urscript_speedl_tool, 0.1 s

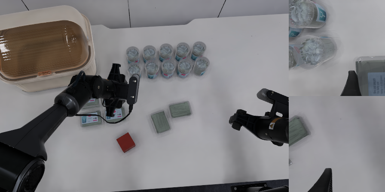R 306 656 146, -9 96 28, 93 18 -32, 97. L -74 725 282, 30 90 30, -12 35 -93, 56. Camera 845, 0 94 34, 100 0 0

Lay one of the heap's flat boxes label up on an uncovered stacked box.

speedl(in_tool([0.000, 0.000, 0.000, 0.00, 0.00, 0.00]), a=5) # right
rq_move(8) # right
speedl(in_tool([-0.069, -0.018, 0.029, -0.36, 0.13, -0.59]), a=5) # left
rq_move(126) # left
